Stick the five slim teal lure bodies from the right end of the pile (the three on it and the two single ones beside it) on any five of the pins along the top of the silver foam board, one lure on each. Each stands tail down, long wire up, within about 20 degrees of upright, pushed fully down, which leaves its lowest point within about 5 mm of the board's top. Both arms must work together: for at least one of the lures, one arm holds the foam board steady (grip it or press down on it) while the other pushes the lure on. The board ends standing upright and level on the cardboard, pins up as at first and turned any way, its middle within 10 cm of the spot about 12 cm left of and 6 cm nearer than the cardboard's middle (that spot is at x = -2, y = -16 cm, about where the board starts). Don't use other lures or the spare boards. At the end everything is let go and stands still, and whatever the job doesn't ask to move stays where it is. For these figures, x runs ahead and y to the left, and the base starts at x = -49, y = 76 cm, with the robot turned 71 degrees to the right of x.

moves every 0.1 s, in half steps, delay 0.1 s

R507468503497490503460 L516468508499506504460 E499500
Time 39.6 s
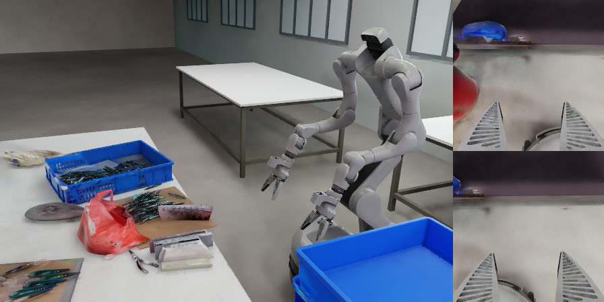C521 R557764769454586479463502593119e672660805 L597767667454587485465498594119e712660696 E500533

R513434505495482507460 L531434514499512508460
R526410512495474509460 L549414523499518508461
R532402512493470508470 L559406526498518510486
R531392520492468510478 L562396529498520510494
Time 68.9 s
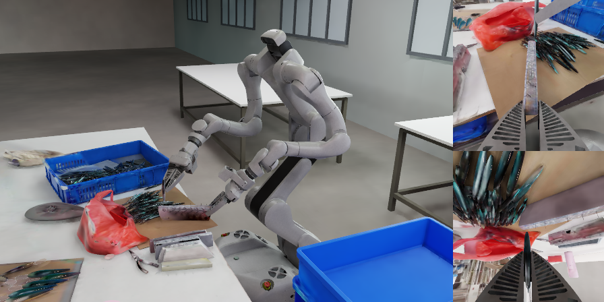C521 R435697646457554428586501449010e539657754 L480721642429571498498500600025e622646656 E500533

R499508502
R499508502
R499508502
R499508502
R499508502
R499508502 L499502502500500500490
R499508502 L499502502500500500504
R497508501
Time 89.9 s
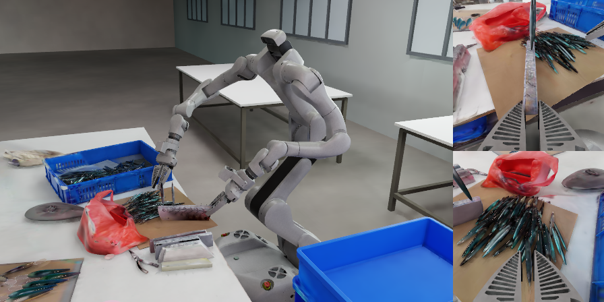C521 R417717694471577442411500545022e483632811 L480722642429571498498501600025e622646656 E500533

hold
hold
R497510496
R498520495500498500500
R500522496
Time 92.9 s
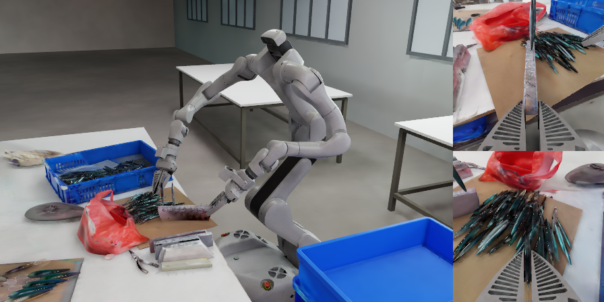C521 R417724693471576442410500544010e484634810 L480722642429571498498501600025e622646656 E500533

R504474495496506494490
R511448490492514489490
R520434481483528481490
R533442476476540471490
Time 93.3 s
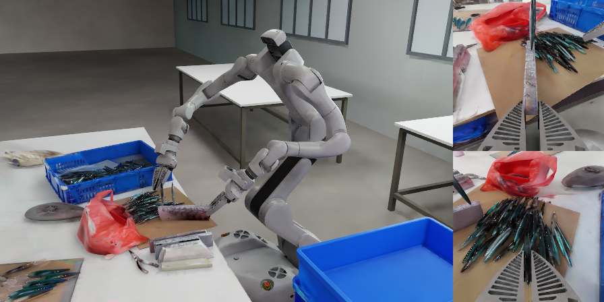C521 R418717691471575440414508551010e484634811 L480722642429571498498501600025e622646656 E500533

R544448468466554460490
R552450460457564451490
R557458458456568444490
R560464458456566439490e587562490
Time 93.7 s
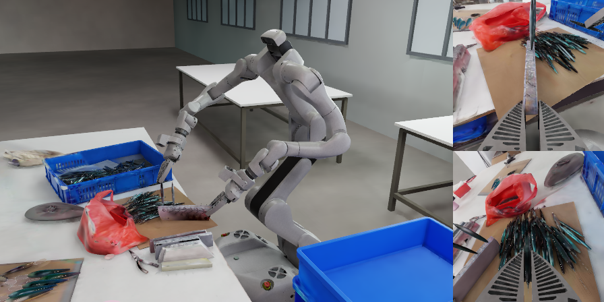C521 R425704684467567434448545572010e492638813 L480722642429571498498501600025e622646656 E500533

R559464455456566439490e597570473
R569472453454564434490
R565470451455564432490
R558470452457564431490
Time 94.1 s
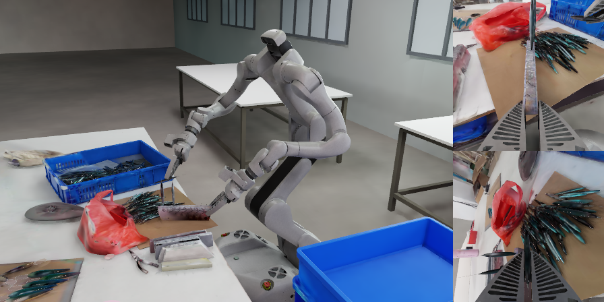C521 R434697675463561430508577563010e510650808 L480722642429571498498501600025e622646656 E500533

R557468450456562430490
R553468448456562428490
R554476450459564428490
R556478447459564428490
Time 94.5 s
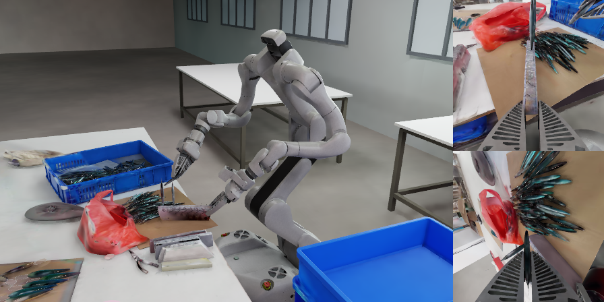C521 R444692666461560430566571524010e531659791 L480722642429571498498500600025e622646656 E500533

R552480451461564428490e586496379
R552484451462564427490e578480378
R542488453467558434490
R541494451471552440490
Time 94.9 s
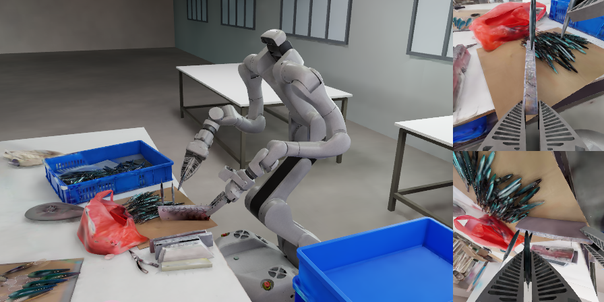C521 R454690658460562433591531474010e548658767 L480722642429571498498500600025e622646656 E500533

R528504456479538455490
R520508458485526466490
R500514467491514482490
R491516467495506491490
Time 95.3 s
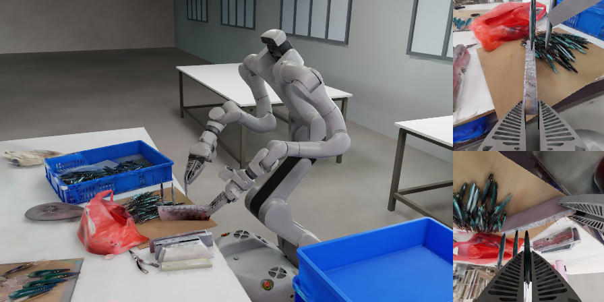C521 R459691650461565434587501450010e558650749 L480722642429571498498500600025e622646656 E500533

R490510480e485502490
R494496490e486506502
R495498502
R496496498
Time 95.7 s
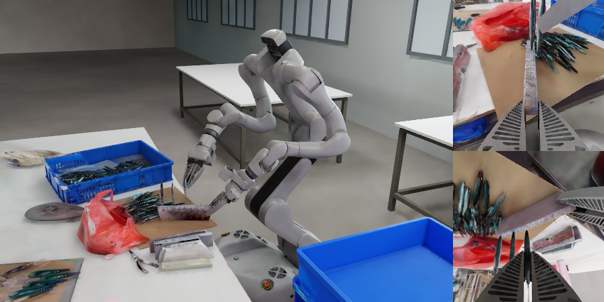C521 R458693647462565434586498448010e557649746 L480722642429571498498500600025e622646656 E500533

R496496498
R496496498
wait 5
R499504502
R499508502
R502510501
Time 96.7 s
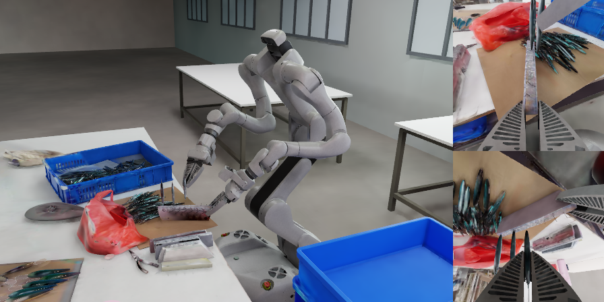C521 R457693647462565434586498448010e557650746 L480722642429571498498500600025e622646656 E500533

R503512499
R504514497e494508513
R504514495e493510514
R499510502
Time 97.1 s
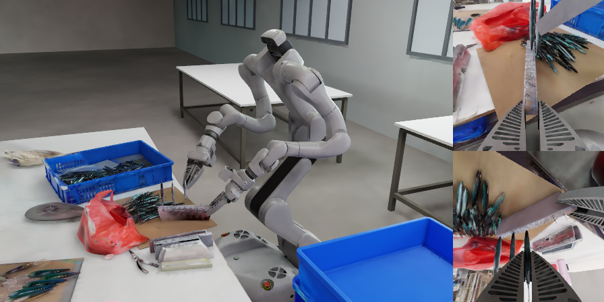C521 R458695647462564434585497448010e556650747 L480722642429571498498500600025e622646656 E500533

R497506501
R500508496
R503510493
R503516495
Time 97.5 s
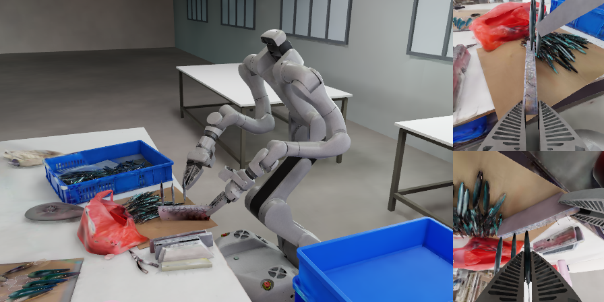C521 R457695646461564434586498448010e555651748 L480722642429571498498500600025e622646656 E500533

R502524501e494508513
R505530504e494510517
R505528504
R503522504
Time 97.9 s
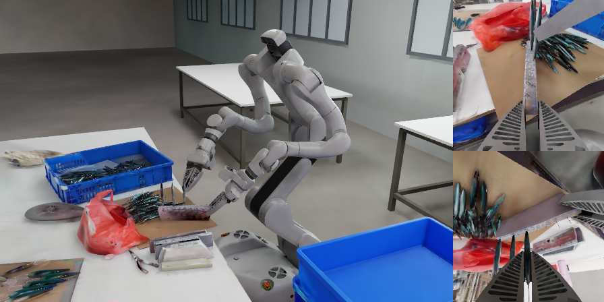C521 R457697646461564433586498448010e555652750 L480722642429571498498500600025e622646656 E500533

R504518506
R504514506
R505514504
R505514504
R505514504
R505512504
R505512504
R505512504
R506516507
R507520508
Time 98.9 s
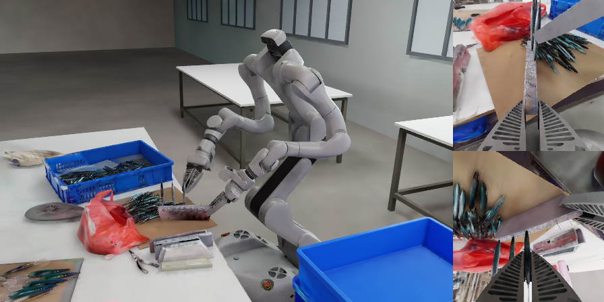C521 R457698646461564433586498448010e555652750 L480722643429571498498500600025e622646656 E500533

R506518507
R506518507
R506518507
R506518507
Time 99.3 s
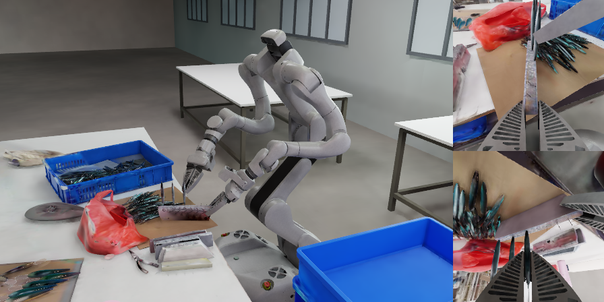C521 R457699646461563433586498449010e555652750 L480722643429571498498500600025e622646656 E500533

R506518507
R506518507
R506518507
R506518507
R507518508503500499514
R507516508503500499513
R507516508504500497512
R504508502
R503488517503494508500e483518532
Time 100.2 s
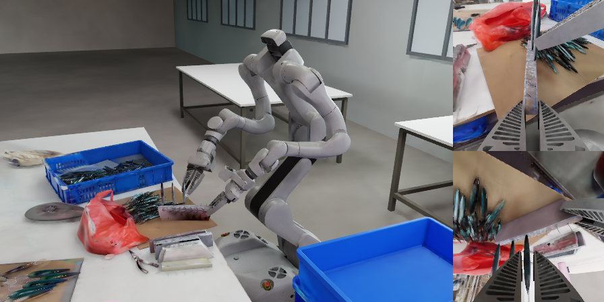C521 R458701647462564434586498448022e555652752 L480722643429571498498500600025e622646656 E500533

R503470535506486516500e478528556
R484468548515472534500
R469472547522462546500
R448476549528450562500
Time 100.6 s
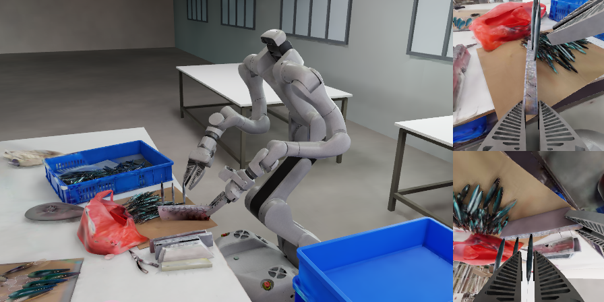C521 R457697653461563433591514461022e549657764 L480722643429571498498500600025e622646656 E500533

R437478550532442573500e391518632
R433486552539438576500e387498632
R438494551542436575500
R438500548542436575500
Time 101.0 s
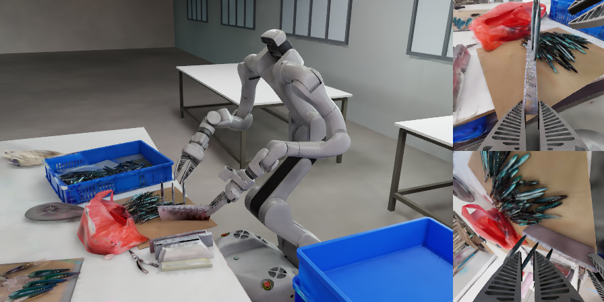C521 R446693663459560431580560505022e528660788 L480722643429571498498500600025e622646656 E500533

R438508552545436574500
R435514553548438571500
R435518553549438570500
R433522552550436568500
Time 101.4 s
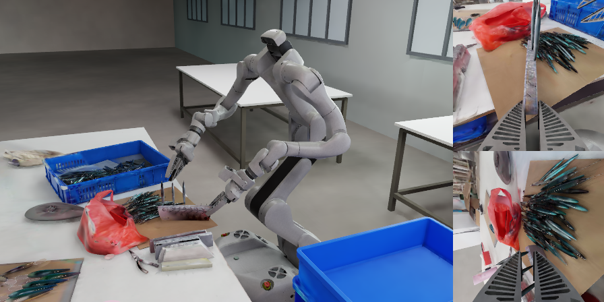C521 R435695672459561432530580553022e507650807 L480722643429571498498500600025e622646656 E500533

R433528552551434566500
R431532552552434562500
R433536552551434560500
R432540550551432555500
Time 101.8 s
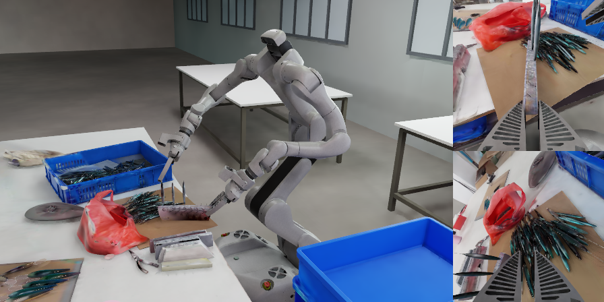C521 R423702682462566436466555576022e491637814 L480722643429571498498500600025e622646656 E500533

R434546551553432552500
R443542542544442543500
R453538533536452532500e470490475
R471536519524470520500
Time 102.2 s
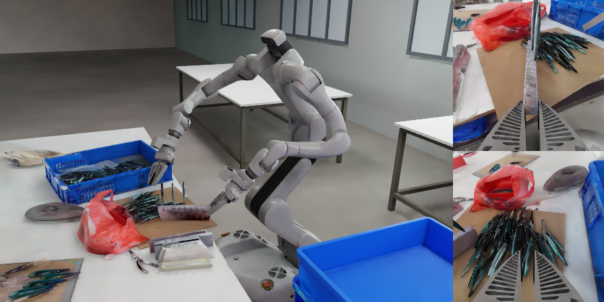C521 R412711691465574443422511562022e481631811 L480722643429571498498500600025e622646656 E500533

R489540510513482510500
R499526502505492504500
R498506499
hold
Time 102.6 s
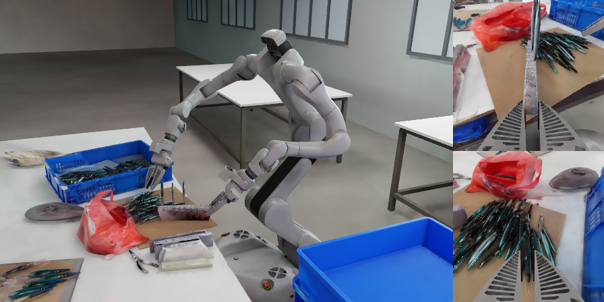C521 R409717693466576445415501553022e480631808 L480722643429571498498500600025e622646656 E500533

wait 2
R500510496
R501522494
R502528496
R505526498
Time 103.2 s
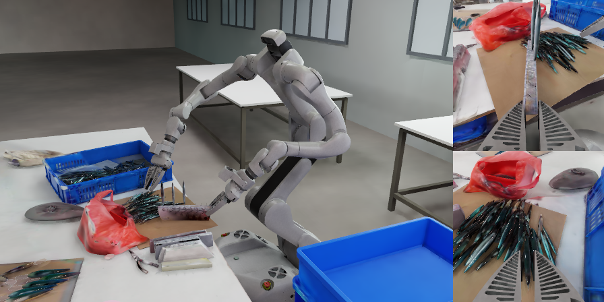C521 R408719692465576445416500554022e480632807 L480722643429571498498500600025e622646656 E500533

R505522498
R504520500
R504516500
R504514500
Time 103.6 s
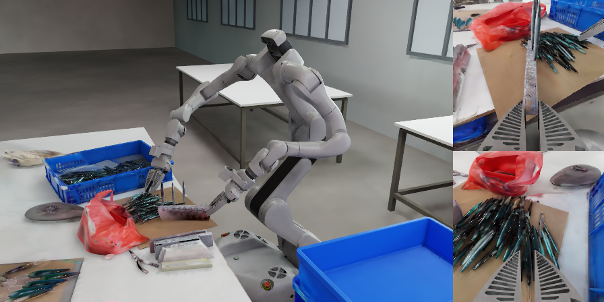C521 R408722692465576445416500554022e481634806 L480722643429571498498500600025e622646656 E500533

R504512500
R504508500
R504506500
R504506502
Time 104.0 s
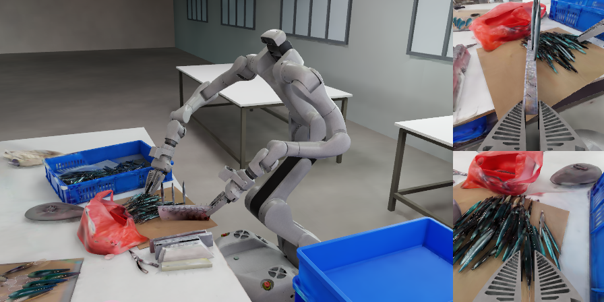C521 R409723692465576445416500554022e481634806 L480722643429571498498500600025e622646656 E500533

R504506502
R504506502
R502504501
hold
hold
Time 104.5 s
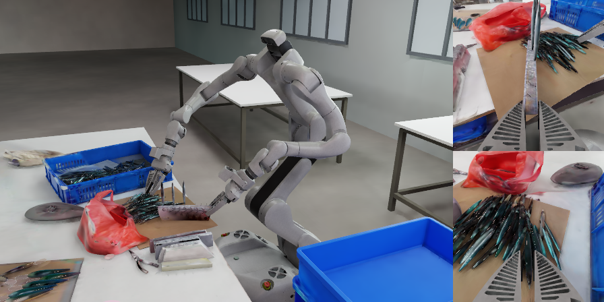C521 R409724692466576445416500553022e481634806 L480722643429571498498500600025e622646656 E500533

hold
R502500501501500498478
R500500500501500498478
R500500500502500501490
R502500501500500500490
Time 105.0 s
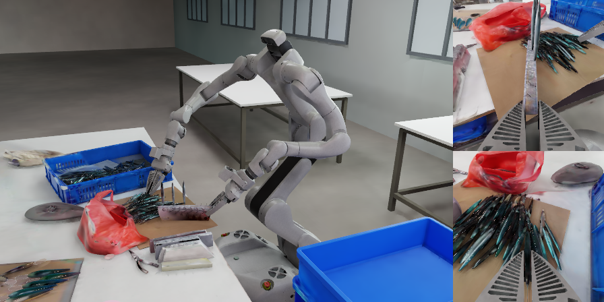C521 R409724692466576445415500553010e481634806 L480722643429571498498500600025e622646656 E500533

R509474495497504496490
R514448489493510492490
R525436481482526483490
R537442478473538474490
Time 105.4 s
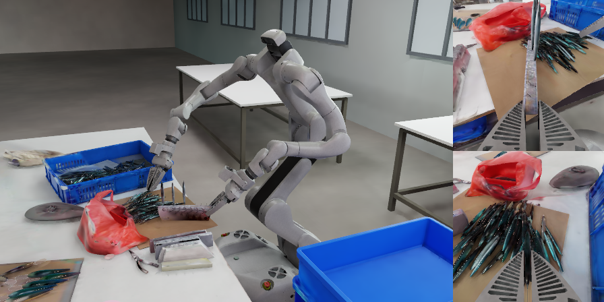C521 R411716690466575444419507559010e481633807 L480722643429571498498500600025e622646656 E500533

R553448468462550462490
R562452463455560454490
R568460459451564448490e576550512
R573466457451562444490e586560501
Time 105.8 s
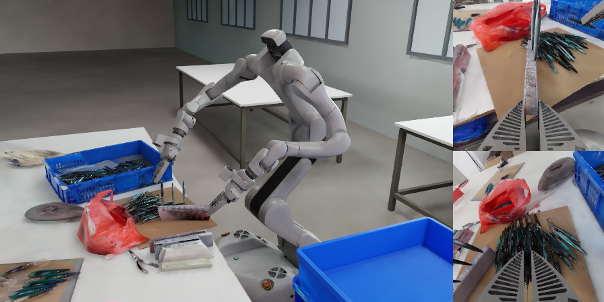C521 R419703683463568436452545576010e489638811 L480722643429571498498500600025e622646656 E500533

R580474456454560438490
R579474455455560437490
R575470454454560434490
R575472454455560432490
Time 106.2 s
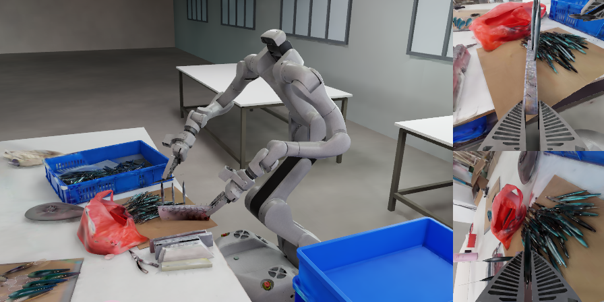C521 R432696674461562431510577564010e506649807 L480722643429571498498500600025e622646656 E500533

R571476452458558429490
R571478452457558427490
R570480451459558428490
R571484452463558425490
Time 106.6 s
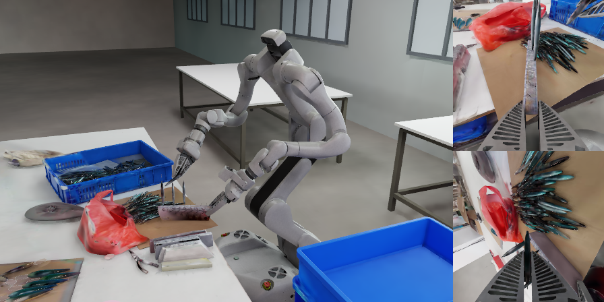C521 R445691665462560430565571525010e526659792 L480722643429571498498500600025e622646656 E500533

R572488450465558424490e587506386
R568488450467560425490e583490380
R557494454472554434490
R551498453475546440490
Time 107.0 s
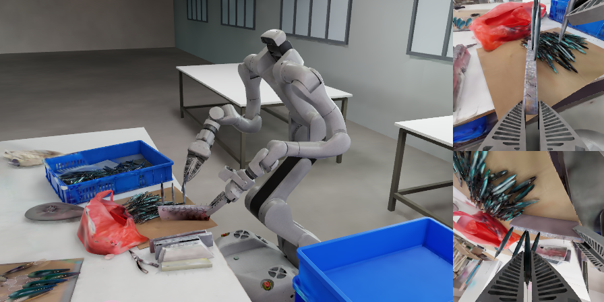C521 R458690656464562431593531479010e544660771 L480722643429571498498500600025e622646656 E500533

R538508458484534455490
R526512459489524468490
R509516467493512481490
R498520471497504492490
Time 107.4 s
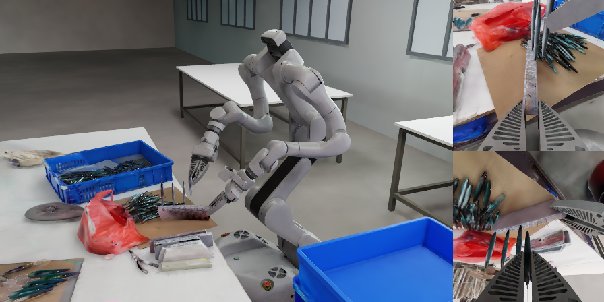C521 R464691648466565431591502458010e555654754 L480722643429571498498500600025e622646656 E500533

R492512483
R495500491
R497498496
hold
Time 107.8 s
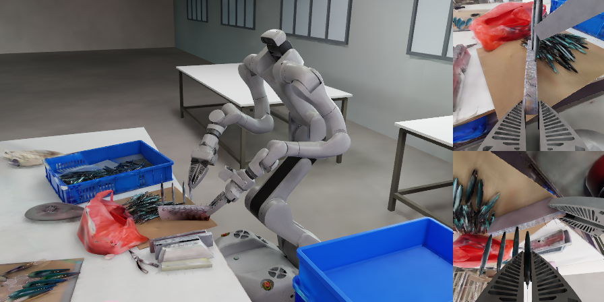C521 R464693646467565432590500457010e555652751 L480722643429571498498500600025e622646656 E500533

hold
R498502499
R499506502
R499510502
R501514503
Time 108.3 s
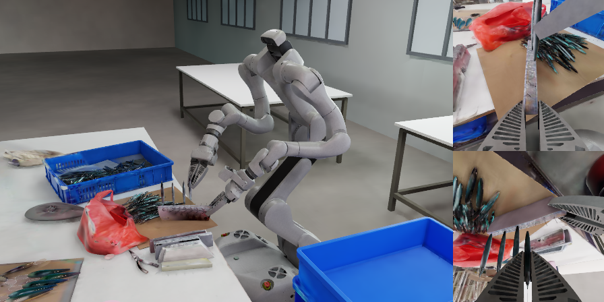C521 R463693645467565431590500457010e555652751 L480722643429571498498500600025e622646656 E500533

R504514502
R504514500
R500512500
R495508502
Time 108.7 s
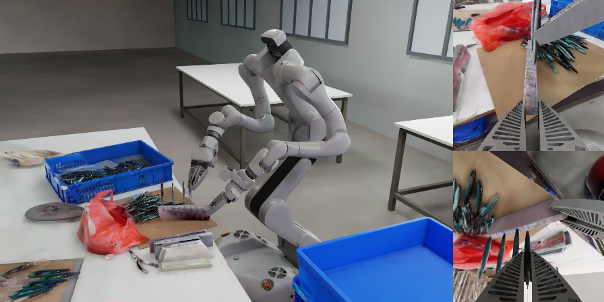C521 R463695645467565431590500457010e556652751 L480722643429571498498500600025e622646656 E500533

R497510501e489506504
R504512497e493506506
R502518501
R502520501
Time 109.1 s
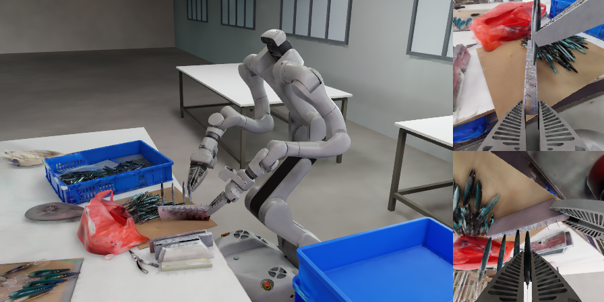C521 R463697645467564431590500456010e555653752 L480722643429571498498500600025e622646656 E500533

R504522502
R505526504
R505520504
R504516506e495504506
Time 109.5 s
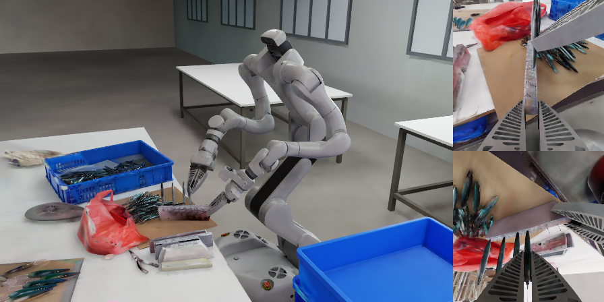C521 R462699645466564431590500457010e556653752 L480722642429571498498501600025e622646656 E500533

R503516508e493504506
R500500500500500500490
hold
hold
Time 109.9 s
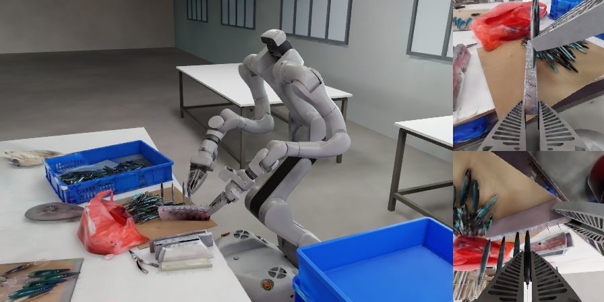C521 R462699644466563430590500457010e555653753 L480722642429571498498501600025e622646656 E500533

hold
R502502501500500500518
R502502501500500500518
R501502503500500500516
hold
R501486516502494505500e485514528
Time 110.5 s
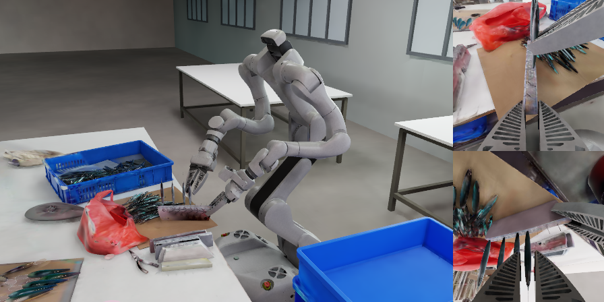C521 R462699644466563430590501457027e555653754 L480722642429571498498501600025e622646656 E500533

R502472532504490511500e480522546
R484474543511478527500
R466480548517468543500
R444486549523456559500
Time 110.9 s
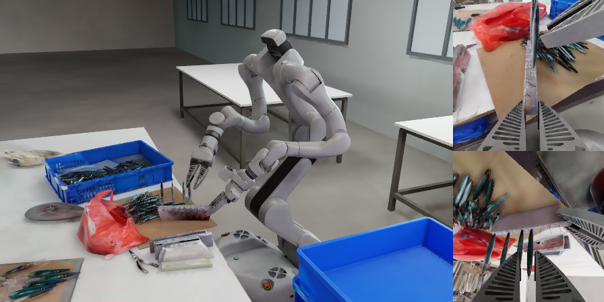C521 R462695650467562429594514468027e549657764 L480722642429571498498501600025e622646656 E500533

R434490546526448567500
R425496546530444572500
R423498550534444574500
R422506552536444574500
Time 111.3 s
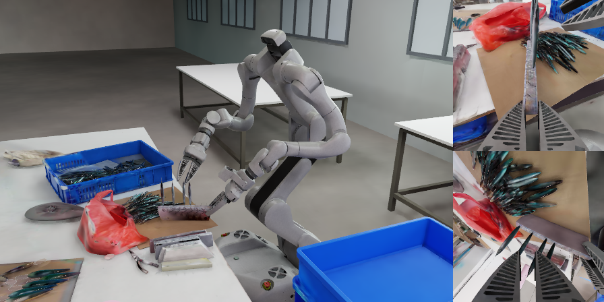C521 R451692657465558427582557507027e530660786 L480722642429571498498501600025e622646656 E500533

R421512551536444573500
R419516550537444571500
R419516550540444570500
R421522549541442568500
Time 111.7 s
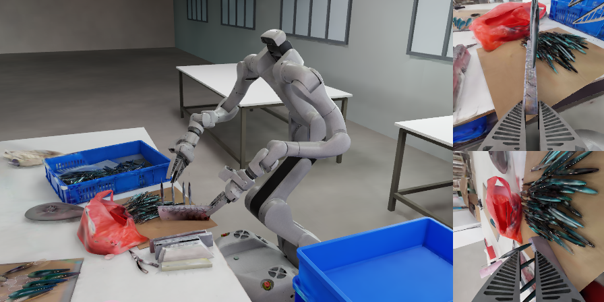C521 R437694666466559427536580548027e509652803 L480722642429571498498500600025e622646656 E500533

R419522550541442568500
R416526551542442566500
R420528548543442563500
R418530547542440560500
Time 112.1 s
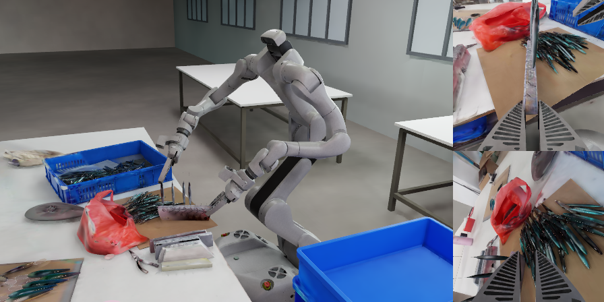C521 R425701674468564430474565572027e492641809 L480722643429571498498500600025e622646656 E500533

R417532545543438558500
R419534546541440553500
R423532541540442547500
R432532536533454538500e464482472
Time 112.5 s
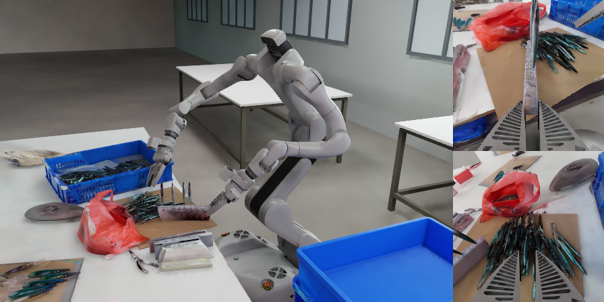C521 R412710683471572437425524561027e480633806 L480722643429571498498500600025e622646656 E500533

R443526526526464530500e474490475
R467530518515478516500
R476524513507490508500
R482510505502496505500
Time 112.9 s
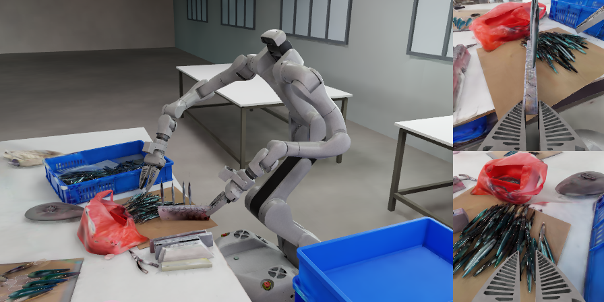C521 R404717689473577442411502545027e475631802 L480722643429571498498500600025e622646656 E500533

R490500498
R493496497
R494498499
R494498499
R496498500
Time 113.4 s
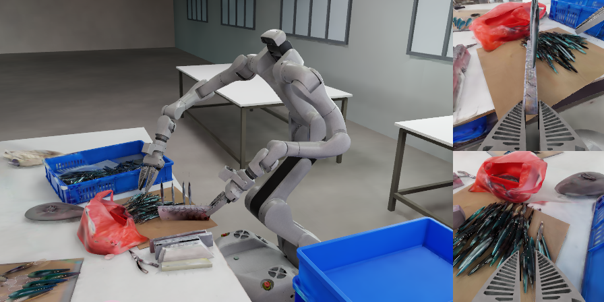C521 R402718689472577442410501544027e475631802 L480722643429571498498500600025e622646656 E500533

hold
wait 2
R494510499500496500500
R490520498500492500500
R492520494500492500500
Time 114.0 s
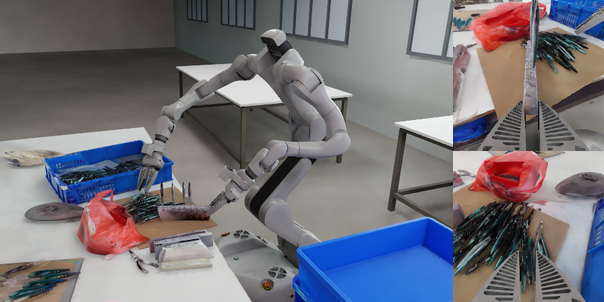C521 R402719690473577442409500542027e475631801 L480722643429571498498500600025e622646656 E500533

R494516493
R498514495
R499514497
R503512499
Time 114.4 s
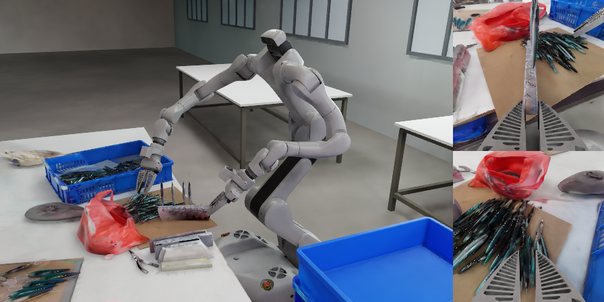C521 R400722689475577441408500539027e475632799 L480722643429571498498500600025e622646656 E500533

R504512500
R505510498
R505506498
R504504500
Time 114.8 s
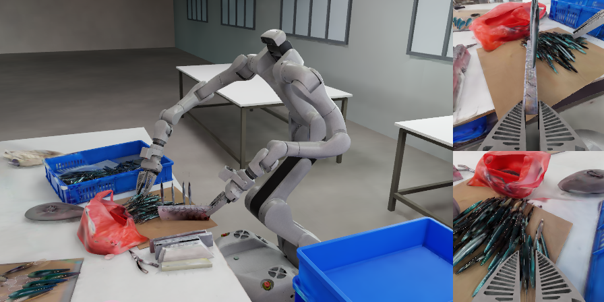C521 R400723689474576441408500539027e475632799 L480722643429571498498500600025e622646656 E500533

R504504500
R503504499
R503504499
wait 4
R502500501500500500473
R502500501500500500473
R500500500500500500490
